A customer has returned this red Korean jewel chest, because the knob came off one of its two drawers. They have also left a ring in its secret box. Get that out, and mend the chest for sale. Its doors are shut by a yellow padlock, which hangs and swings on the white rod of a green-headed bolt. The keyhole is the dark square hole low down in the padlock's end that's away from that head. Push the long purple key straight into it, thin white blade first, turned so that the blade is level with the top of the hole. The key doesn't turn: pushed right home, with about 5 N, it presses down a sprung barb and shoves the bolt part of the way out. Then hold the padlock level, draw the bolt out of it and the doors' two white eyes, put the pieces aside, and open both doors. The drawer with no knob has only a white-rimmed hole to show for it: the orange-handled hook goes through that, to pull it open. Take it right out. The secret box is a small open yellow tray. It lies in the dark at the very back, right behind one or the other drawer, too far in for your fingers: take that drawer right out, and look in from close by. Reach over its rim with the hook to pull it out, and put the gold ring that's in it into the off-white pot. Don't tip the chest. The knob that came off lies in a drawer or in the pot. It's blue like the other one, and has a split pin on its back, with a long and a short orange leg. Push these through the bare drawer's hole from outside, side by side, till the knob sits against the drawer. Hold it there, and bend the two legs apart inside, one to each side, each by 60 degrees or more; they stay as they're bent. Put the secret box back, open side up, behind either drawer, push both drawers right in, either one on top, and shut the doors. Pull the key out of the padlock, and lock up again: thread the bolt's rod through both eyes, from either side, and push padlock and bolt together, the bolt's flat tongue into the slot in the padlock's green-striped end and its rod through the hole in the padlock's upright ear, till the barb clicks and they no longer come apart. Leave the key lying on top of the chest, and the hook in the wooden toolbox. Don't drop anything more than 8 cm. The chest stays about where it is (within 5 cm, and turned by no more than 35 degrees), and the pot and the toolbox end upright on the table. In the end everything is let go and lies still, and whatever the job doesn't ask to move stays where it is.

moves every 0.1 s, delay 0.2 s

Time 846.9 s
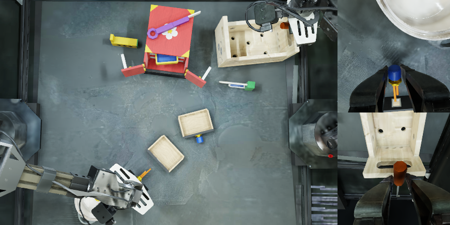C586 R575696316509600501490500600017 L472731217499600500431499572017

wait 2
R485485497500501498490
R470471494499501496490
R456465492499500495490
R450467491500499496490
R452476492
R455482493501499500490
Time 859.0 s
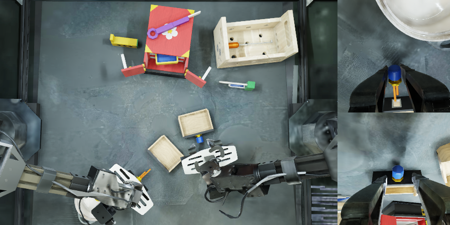C586 R526728239492595532403500475035 L472731217498600500431499572017

R502507506
R503508507
R503510508
R504511509
R504508508
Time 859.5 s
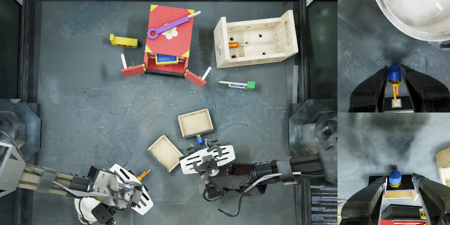C586 R525731239491595531403499474035 L472731217498600500431499572017

R505505507
R505503507
R505503506
R505503506
R505503506
R504503505
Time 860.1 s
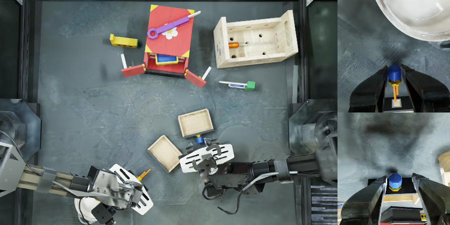C586 R525732240491595531403499474035 L472731217498600500431499572017

R502502503
hold
hold
hold
R500500500500500500465
